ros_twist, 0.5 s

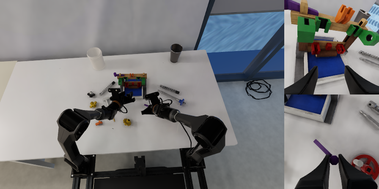R 286 -103 80, 49 13 -86, 25 -97 0, 16. L 389 47 89, 78 -42 -46, -30 -90 32, 50. Camera -124 -39 979, 49 0 -87, -5 -100 -3

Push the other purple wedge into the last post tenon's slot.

right_twist: {linear: {x: 0.154, y: -0.020, z: 0.183}, angular: {x: -0.05, y: 0.00, z: -0.05}}
right_gripper: {position: 0.000}
left_twist: {linear: {x: 0.000, y: 0.000, z: 0.000}, angular: {x: 0.00, y: 0.00, z: 0.00}}
left_gripper: {position: 0.050}
